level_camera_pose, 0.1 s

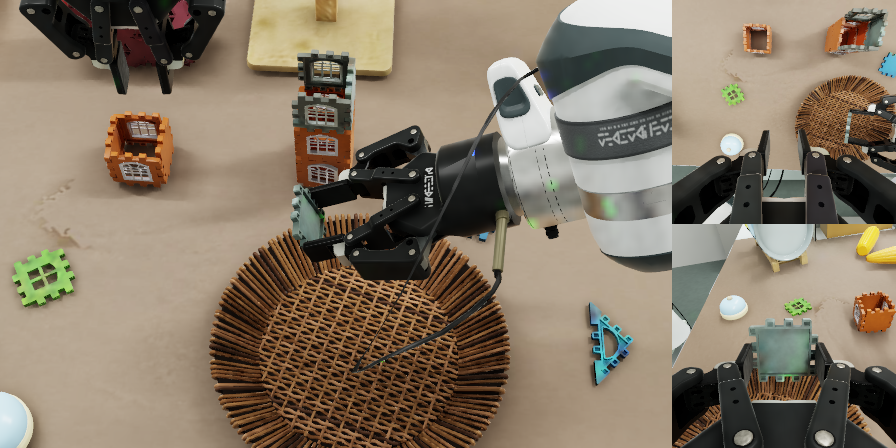R -15 711 417, -91 42 0, 6 13 99, 54. L -142 573 462, -1 100 0, 100 1 -1, 29. Camera 867, 0 86 51, 100 0 0
R496678354409542500506513599054 L465643366499600500600501499029

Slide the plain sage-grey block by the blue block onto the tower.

R486671355400507498499502600014 L477645358500600500600500501030
